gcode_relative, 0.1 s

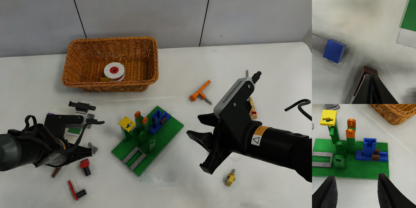R 220 -94 212, 55 59 -59, 76 -65 5, 37. L 251 246 27, 24 11 -96, 0 -99 -12, 0. Camera -1 15 684, 52 -4 -85, -9 -100 0

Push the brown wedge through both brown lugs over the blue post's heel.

T1 G91 G1 X0.0 Y0.0 Z0.0 A0.0 B0.0 C0.0 S36.2
T2 G91 G1 X0.3 Y0.6 Z0.5
